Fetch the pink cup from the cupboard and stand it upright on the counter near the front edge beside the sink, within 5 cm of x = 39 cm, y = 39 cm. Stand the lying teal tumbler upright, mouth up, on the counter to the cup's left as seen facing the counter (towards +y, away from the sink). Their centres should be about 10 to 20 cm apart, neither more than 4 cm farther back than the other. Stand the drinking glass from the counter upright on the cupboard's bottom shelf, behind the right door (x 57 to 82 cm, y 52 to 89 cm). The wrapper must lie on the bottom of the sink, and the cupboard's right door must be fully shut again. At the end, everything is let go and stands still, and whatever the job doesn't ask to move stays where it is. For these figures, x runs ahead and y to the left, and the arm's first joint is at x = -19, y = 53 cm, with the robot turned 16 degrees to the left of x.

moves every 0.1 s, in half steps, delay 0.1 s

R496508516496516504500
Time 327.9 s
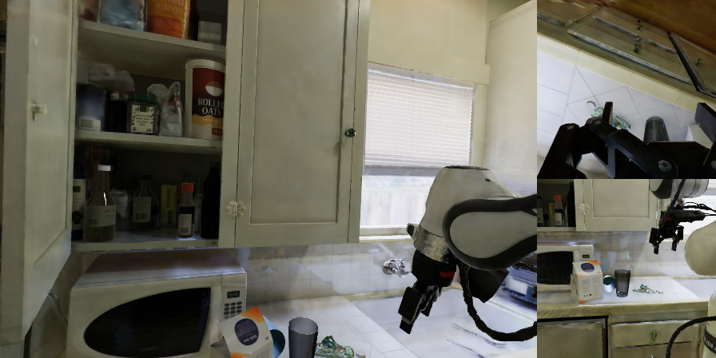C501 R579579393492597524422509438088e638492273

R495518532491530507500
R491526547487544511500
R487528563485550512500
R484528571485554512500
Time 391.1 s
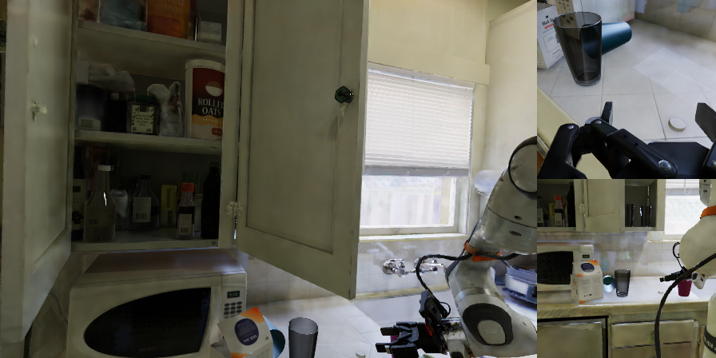C501 R577616440419536546550501586089e616493345

R401508481503468506500
R399508483503468508500
R407510484503470508500
R417510485501474506500
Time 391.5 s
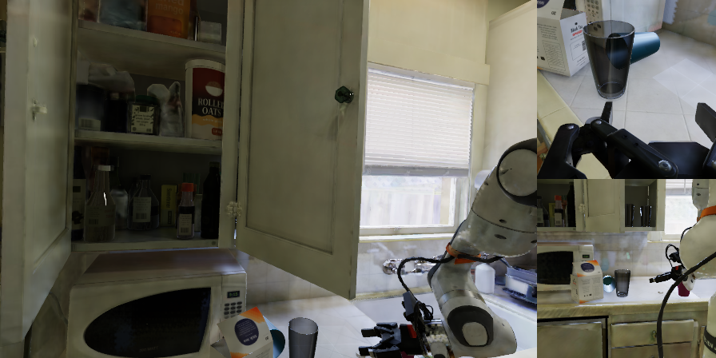C501 R563616437413532537539500592089e614495348

R431510486502476504500
R453506491500482504500
R460504494500484504500
R466502494500484504500
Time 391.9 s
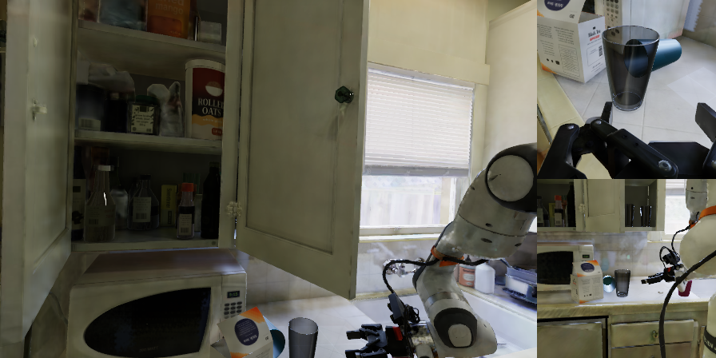C501 R553618435409530530531500595089e611497351

R467502492502486504500
R467502492500486502500
R469504491500486502500
R471502493500486502500
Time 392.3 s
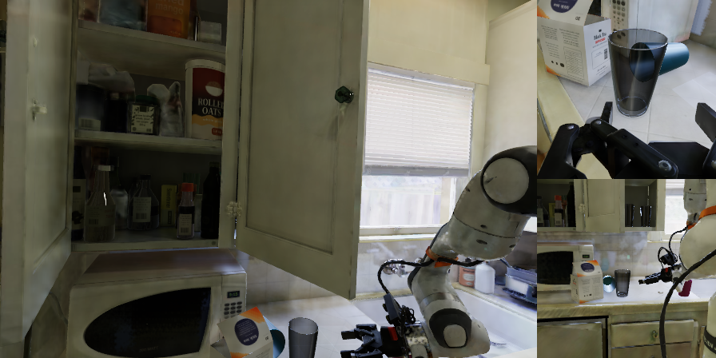C501 R550618435408529527528500596089e610498352

R471502493500486502500
R473502493500488502500
R479502494500488502500
R483502494500490502500
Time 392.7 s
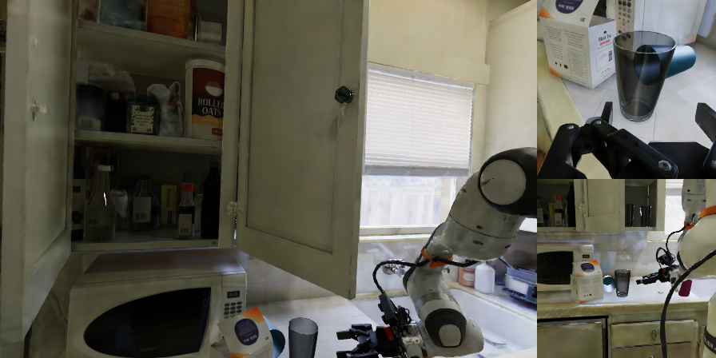C501 R547618434407528524525499597089e610499353

R489502495500492502500
R490502495500492502500
R490500495498492502500
R490500495498492502500
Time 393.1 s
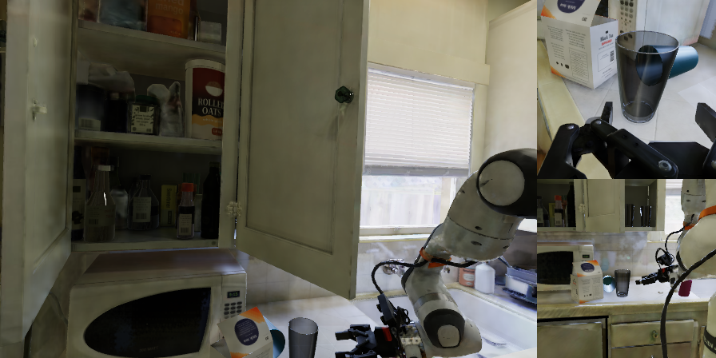C501 R546618434407528524524499597089e609499354

R494500497498494502500
hold
hold
hold
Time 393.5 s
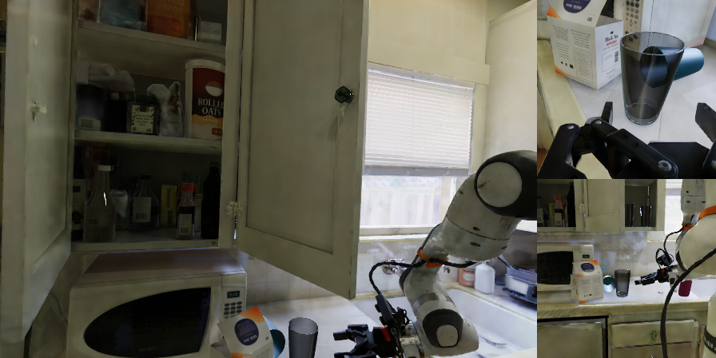C501 R545618433406528521521499598089e609500354

hold
hold
hold
hold
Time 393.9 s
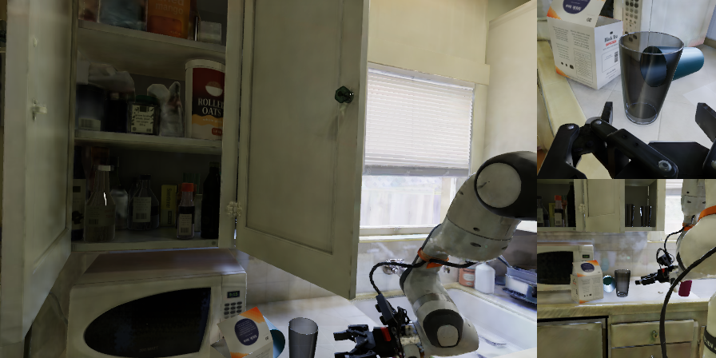C501 R545618434406528521521500598089e610500355

hold
R475506507
R452516515
R431524521
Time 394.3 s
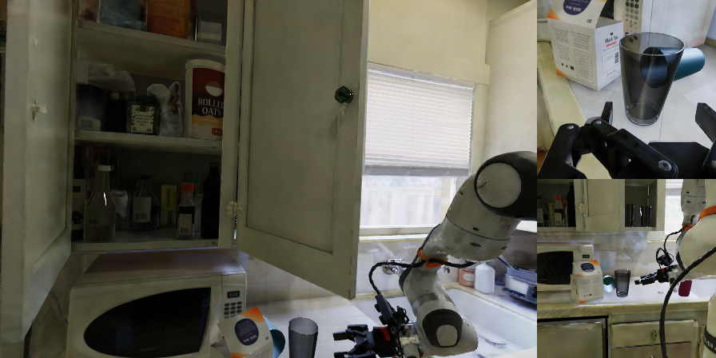C501 R544618433406527520521500598089e609500355

R421534528
R439534525
R443534524500506496500
R453530525500506496500
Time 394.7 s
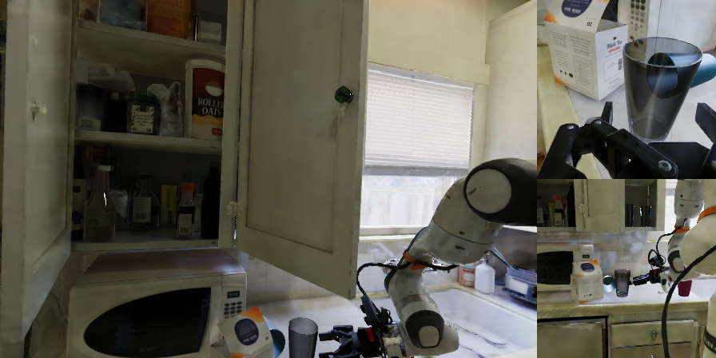C501 R534620435405526517518501598089e606503358

R457528525502508496500
R465524524503508494500
R468524521503508494500
R472522519503506494500
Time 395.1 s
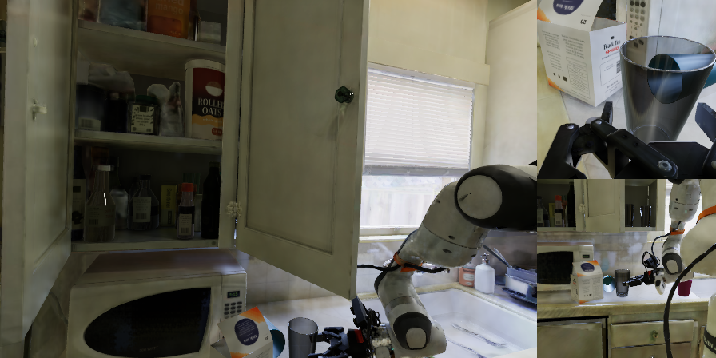C501 R528622436405526518519501598089e604506360

R476520517503506494500
R478520518503506494500
R478520516503508494500
R478520516503508494500
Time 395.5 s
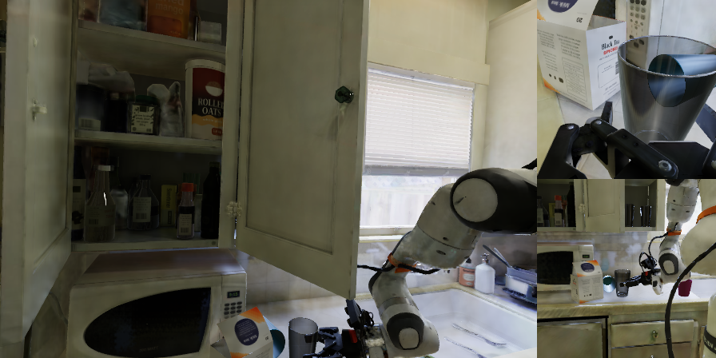C501 R525623437405526517518501598089e602507361

R478518514503506494500
R485516512503506494500
R491516511502506496500
R495514511500508496500
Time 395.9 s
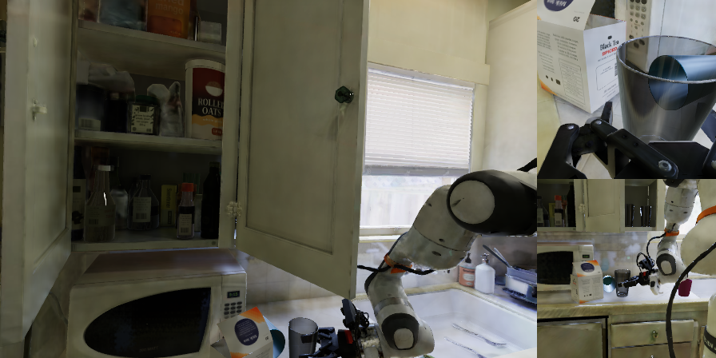C501 R522624438405526517518501598089e601508362

R497514510500508496500
R497512510502508496500
R497512510503506494500
R497510506503504494500
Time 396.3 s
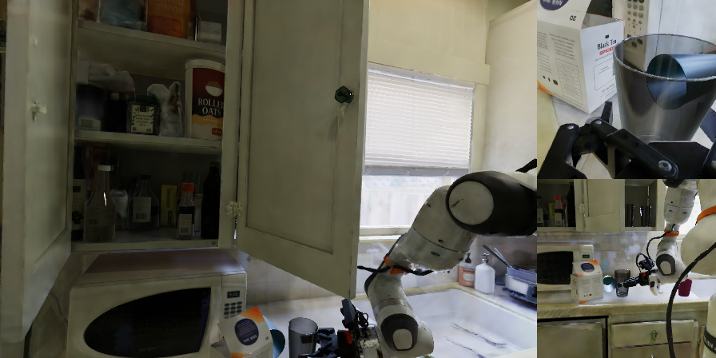C501 R522624439405526519520501598089e601508362

R498508504
R500504502
R502502502
R504502500
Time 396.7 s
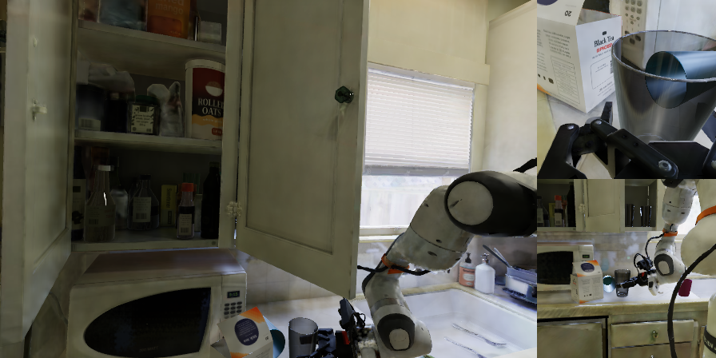C501 R521625439406528520521501598089e600508362

R506502501
R504500500
hold
hold
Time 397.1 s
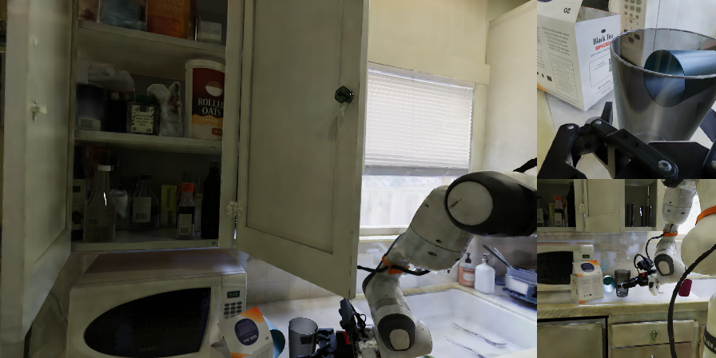C501 R522626439406528521521500598089e600508362

hold
hold
R500498498500500502460
R500498498500500502460
R500498498500500502460
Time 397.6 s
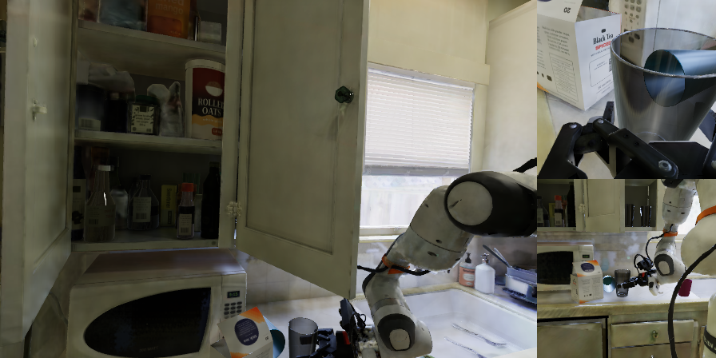C501 R522626439406528521521500598081e600508362

R500498498500500502460
R500498498500500502460
R500498498500500502460
R500498498500500502460
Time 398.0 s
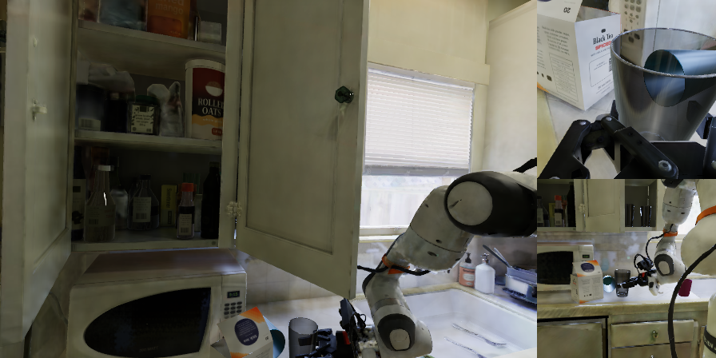C501 R522626439406528521521500598075e600508362

hold
hold
hold
hold
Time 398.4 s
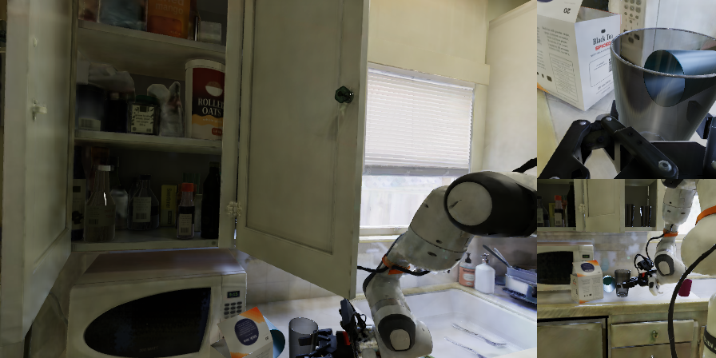C501 R522626439406528521521500598075e600508362

R500450498
R500400498
R502352500500504500490
R506316501498506500490
R509350495496506498490
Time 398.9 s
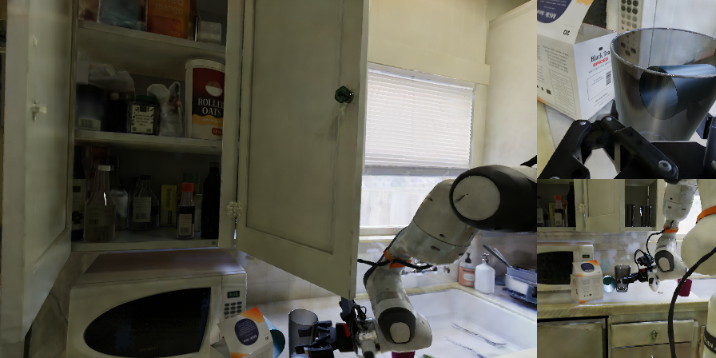C501 R521617441406525522522499597075e601505358

R519352494497514494490
R526356497495520493490
R533346508495530493490
R538328516494538497490
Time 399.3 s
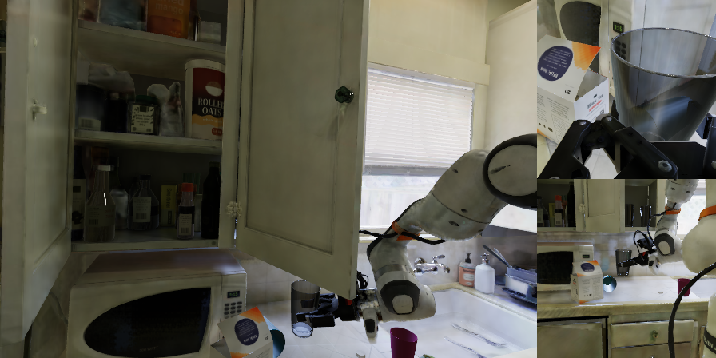C501 R523596444408526528529498596075e604495345

R540320518494542497490
R541316515494544499490
R541318515496544500490
R541320515496546500490
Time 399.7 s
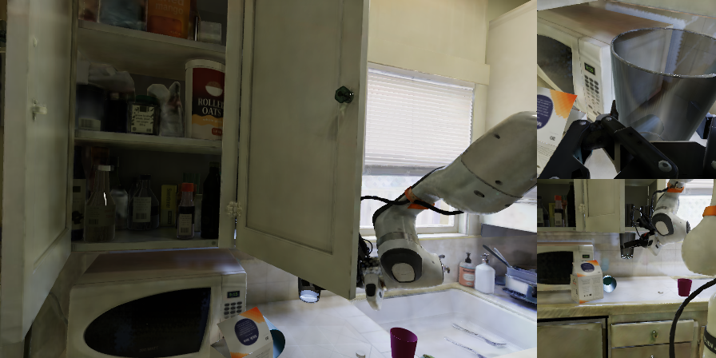C501 R528573449415527546547498588075e608487330

R540324516496546500490
R540322522498546502490
R537318528498544502490
R537318532498544502490
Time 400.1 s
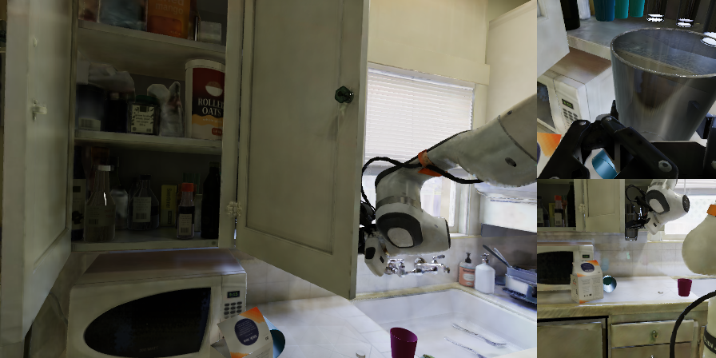C501 R534550452427528563565498576075e611483316

R527364527500534502490
R514410518500520502490
R509452511500512502490
R509474511498508500490
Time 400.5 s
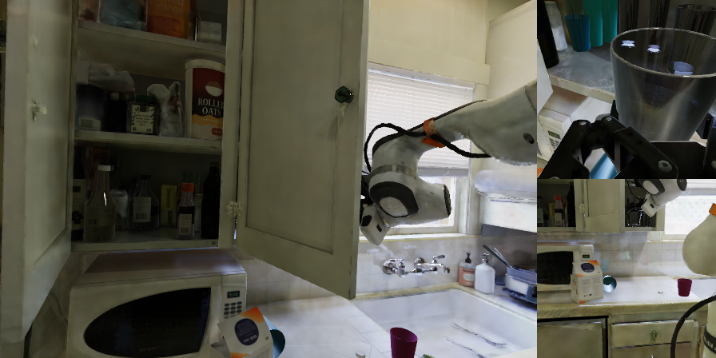C501 R537533455436527572575499566075e613483311

R507478509498506500490
R505476509498506500490
R503476508
R499478506
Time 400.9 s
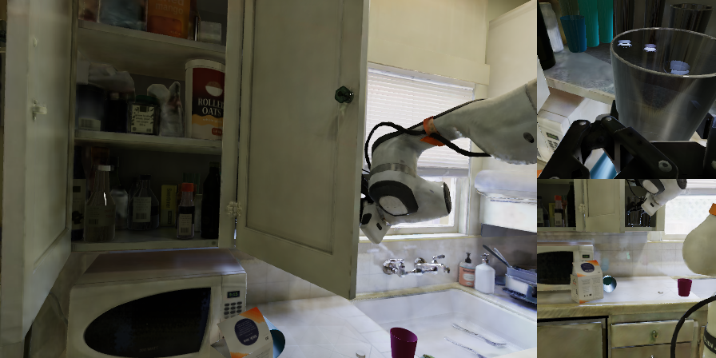C501 R538532455438528573576500565075e612483311

R500488504
R502496502
R502502502
R504504502
